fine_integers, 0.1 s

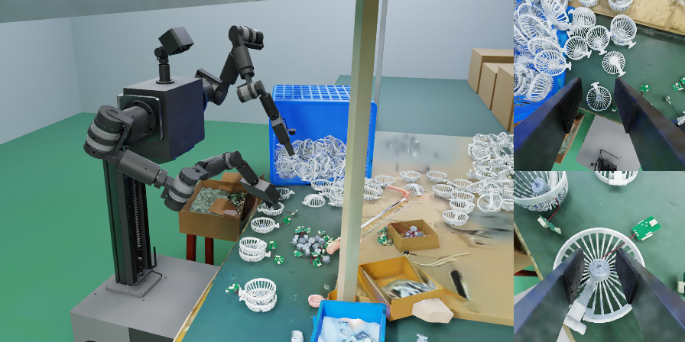R 385 136 36, 31 52 -79, 87 -49 1, 34. L 406 287 227, 35 26 -90, 41 -91 -11, 35. Camera 959 -1611 856, -33 88 -34, 94 35 0
38455,13599,3564,-23387,-13694,-8061,3361,40641,28697,22685,-28309,-5693,-5974,3468

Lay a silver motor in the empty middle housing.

38427,13618,3576,-23399,-13682,-8059,3287,40635,28700,22676,-28307,-5703,-5972,3288
